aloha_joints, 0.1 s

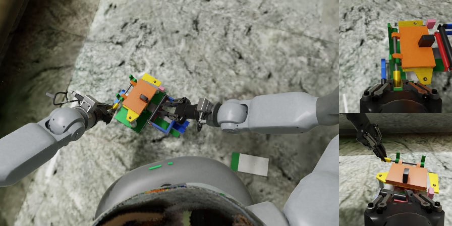R joints -1 41 -87 98 57 6 7, 397 -30 195, 40 70 -60, 87 -49 0, 23. L joints 9 -37 66 -95 -66 28 -6, 442 142 160, 33 -35 -88, -72 -69 0, 16. Camera 115 -5 1261, 24 -5 -97, -20 -98 0
[0.151, -0.640, 1.148, -1.655, -1.156, 0.492, -0.112, 0.16, -0.019, 0.710, -1.511, 1.703, 0.988, 0.098, 0.117, 0.24]

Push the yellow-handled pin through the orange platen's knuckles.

[0.150, -0.659, 1.141, -1.642, -1.165, 0.502, -0.121, 0.00, -0.019, 0.710, -1.511, 1.703, 0.988, 0.098, 0.117, 0.24]
